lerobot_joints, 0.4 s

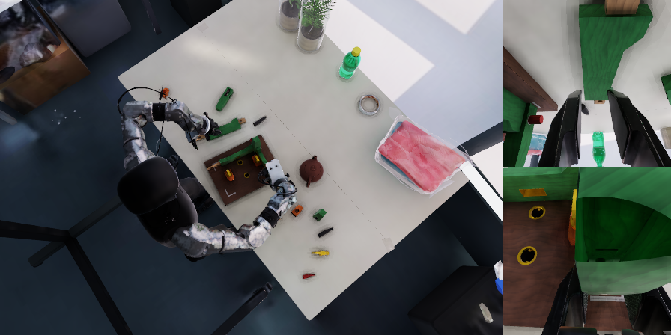R joints -50 -34 40 40 22 6 64, 346 -57 30, 14 78 -61, 98 -19 -1, 26. L joints -41 74 -42 -16 74 -51 -34, 288 175 46, 47 -15 -87, 27 96 -1, 23. Camera 107 -282 1257, 15 21 -97, 79 -61 -1
{"right_j1.pos": -50.2, "right_j2.pos": -34.2, "right_j3.pos": 40.4, "right_j4.pos": 40.3, "right_j5.pos": 21.8, "right_j6.pos": 5.9, "right_j7.pos": 64.0, "right_grip.pos": 32, "left_j1.pos": -41.2, "left_j2.pos": 73.7, "left_j3.pos": -41.5, "left_j4.pos": -15.5, "left_j5.pos": 73.8, "left_j6.pos": -50.9, "left_j7.pos": -33.8, "left_grip.pos": 28}

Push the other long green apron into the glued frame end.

{"right_j1.pos": -50.2, "right_j2.pos": -34.2, "right_j3.pos": 40.4, "right_j4.pos": 40.3, "right_j5.pos": 21.8, "right_j6.pos": 5.9, "right_j7.pos": 64.0, "right_grip.pos": 0, "left_j1.pos": -41.3, "left_j2.pos": 73.6, "left_j3.pos": -41.8, "left_j4.pos": -14.9, "left_j5.pos": 73.8, "left_j6.pos": -50.8, "left_j7.pos": -34.7, "left_grip.pos": 29}
